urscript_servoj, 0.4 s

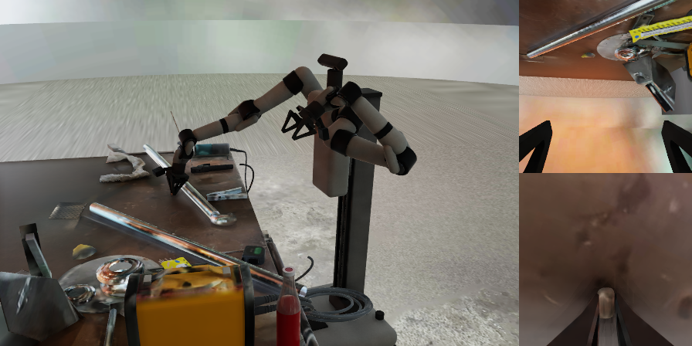R joints -51 9 -21 -34 10 59 -24, 591 -266 15, 24 1 -97, 25 -97 5, 13. L joints 37 72 116 -141 20 -68 -85, 280 249 380, 78 -2 -63, 2 100 -1, 89. Camera 923 1696 816, -33 -88 -34, -94 35 0
servoj([-0.8825, 0.1497, -0.3705, -0.5888, 0.1706, 1.0338, -0.4244]) # right
rq_move(219) # right
servoj([0.6541, 1.2508, 2.0304, -2.4676, 0.3547, -1.1951, -1.4863]) # left
rq_move(3) # left

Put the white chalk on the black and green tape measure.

servoj([-0.9755, 0.2106, -0.5824, -0.5854, 0.4520, 1.0454, -0.3702]) # right
rq_move(235) # right
